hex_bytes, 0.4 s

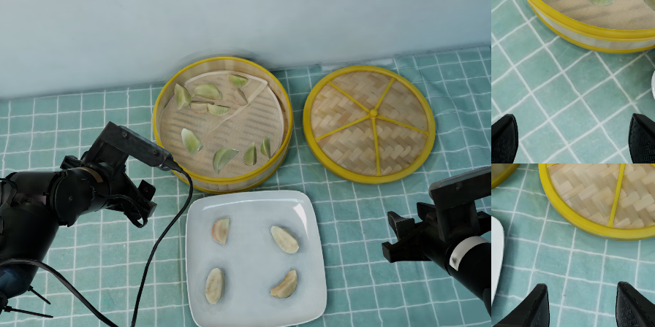R 234 603 155, -17 79 59, 96 -1 29, 38. L -180 628 216, 13 91 40, 87 9 -49, 64. Camera 773, 0 93 36, 100 0 0

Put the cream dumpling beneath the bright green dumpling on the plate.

9FA74F94284873C7ACA076127B36A28A388A65D5BB
